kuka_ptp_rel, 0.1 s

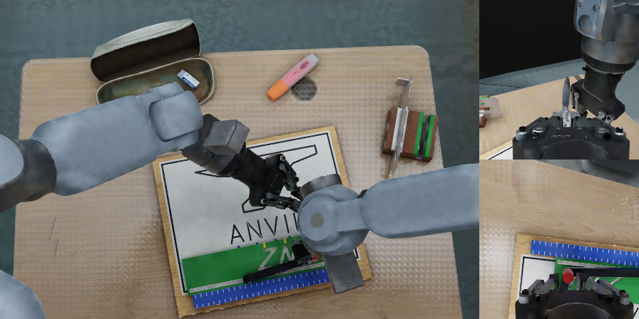R joints 21 62 -97 106 -34 13 -52, 306 -89 59, 0 -1 -100, -26 96 -1, 26. L joints -19 -66 95 -72 -60 -20 49, 365 -83 154, -39 -75 -54, -90 44 4, 10. Camera 110 50 1324, 28 -1 -96, -4 -100 0

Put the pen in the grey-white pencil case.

R: PTP_REL {A1 -0.01, A2 -0.15, A3 -0.03, A4 0.01, A5 -0.08, A6 0.02, A7 0.11}
R: GRIP(30.1)
L: GRIP(0.0)
